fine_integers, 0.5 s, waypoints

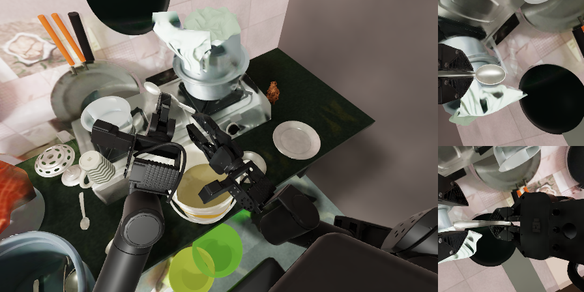R 512 -111 352, 98 12 16, -9 -47 88, 36. L 597 -70 386, 86 -48 -17, -9 -47 88, 10. Camera 163 46 819, 45 -30 -84, -56 -83 0
51154,-11129,35187,13690,9552,17348,3587,59734,-6971,38646,17937,5425,10992,970

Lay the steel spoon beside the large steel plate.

55128,-11142,35959,13683,9529,17313,3584,59734,-6971,38645,17929,5411,11000,0
